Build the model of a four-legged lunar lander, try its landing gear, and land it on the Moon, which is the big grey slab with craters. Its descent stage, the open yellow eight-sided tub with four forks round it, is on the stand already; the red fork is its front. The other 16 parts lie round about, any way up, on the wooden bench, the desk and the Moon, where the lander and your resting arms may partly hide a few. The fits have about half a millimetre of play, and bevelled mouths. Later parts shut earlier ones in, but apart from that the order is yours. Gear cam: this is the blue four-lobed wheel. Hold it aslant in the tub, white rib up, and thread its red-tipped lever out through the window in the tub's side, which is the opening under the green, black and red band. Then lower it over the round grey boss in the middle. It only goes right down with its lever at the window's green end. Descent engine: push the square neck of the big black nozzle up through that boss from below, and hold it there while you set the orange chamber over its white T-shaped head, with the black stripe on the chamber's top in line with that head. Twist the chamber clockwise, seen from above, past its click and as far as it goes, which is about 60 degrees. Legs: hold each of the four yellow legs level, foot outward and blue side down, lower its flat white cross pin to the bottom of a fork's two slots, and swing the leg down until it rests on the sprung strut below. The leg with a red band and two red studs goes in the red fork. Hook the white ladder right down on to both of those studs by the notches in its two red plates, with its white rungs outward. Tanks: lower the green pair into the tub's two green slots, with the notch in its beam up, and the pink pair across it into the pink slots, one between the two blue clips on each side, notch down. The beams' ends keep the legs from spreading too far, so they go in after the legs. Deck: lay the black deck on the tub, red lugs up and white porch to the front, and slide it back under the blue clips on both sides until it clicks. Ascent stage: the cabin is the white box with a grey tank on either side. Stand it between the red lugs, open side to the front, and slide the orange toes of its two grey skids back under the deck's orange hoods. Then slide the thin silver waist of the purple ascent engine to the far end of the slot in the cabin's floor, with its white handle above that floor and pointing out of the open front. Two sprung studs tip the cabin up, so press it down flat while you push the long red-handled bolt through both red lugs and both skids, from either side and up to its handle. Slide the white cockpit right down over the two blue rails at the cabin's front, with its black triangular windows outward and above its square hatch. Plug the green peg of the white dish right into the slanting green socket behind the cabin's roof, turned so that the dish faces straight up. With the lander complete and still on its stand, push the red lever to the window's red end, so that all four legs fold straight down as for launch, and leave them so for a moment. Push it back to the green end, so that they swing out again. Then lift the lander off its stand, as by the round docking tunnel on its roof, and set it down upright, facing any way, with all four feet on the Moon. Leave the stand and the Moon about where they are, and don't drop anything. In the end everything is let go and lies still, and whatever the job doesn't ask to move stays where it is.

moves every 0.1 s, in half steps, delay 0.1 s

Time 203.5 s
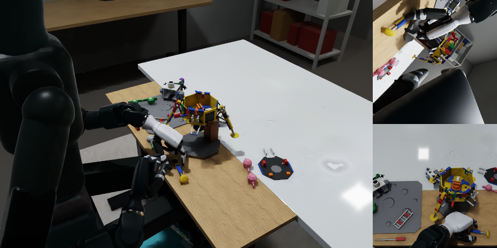C536 R484644407541515590449422536022e421644322 L493678436530570436595484527034e401657474

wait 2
L504504496
L507506492
L507510488
L507508488
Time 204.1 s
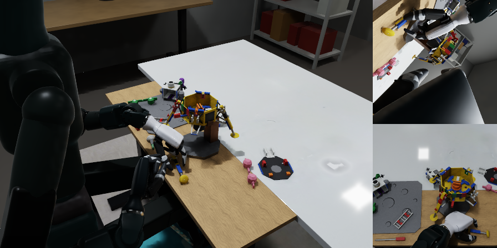C536 R484644407541515590449422536022e421644322 L494679436531570436594484528034e401657473

L507510486
L505506490
L503506490
L503508488
